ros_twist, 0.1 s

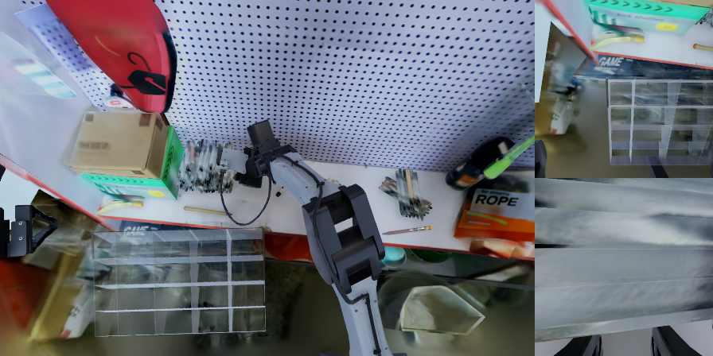R 511 37 19, 30 56 -77, 95 -16 26, 33. L 266 358 297, 45 -1 -89, 0 -100 1, 98. Camera 108 -30 706, 48 -2 -88, -5 -100 0

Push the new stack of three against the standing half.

right_twist: {linear: {x: -0.010, y: -0.113, z: 0.070}, angular: {x: 0.02, y: -0.03, z: -0.01}}
right_gripper: {position: 0.032}
left_twist: {linear: {x: 0.000, y: 0.000, z: 0.000}, angular: {x: 0.00, y: 0.00, z: 0.00}}
left_gripper: {position: 0.098}
